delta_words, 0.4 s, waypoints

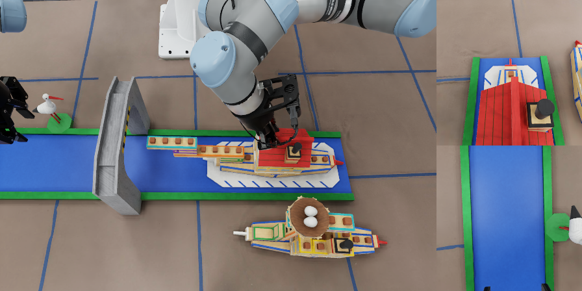R -410 575 305, 1 100 1, 0 -1 100, 57. L 166 602 310, 52 86 -1, -1 0 -100, 34. Camera 791, 4 91 42, 100 -5 0

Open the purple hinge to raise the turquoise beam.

R left 1 tipaway 0 open 1 L left 36 up 35 cw 16 open 1
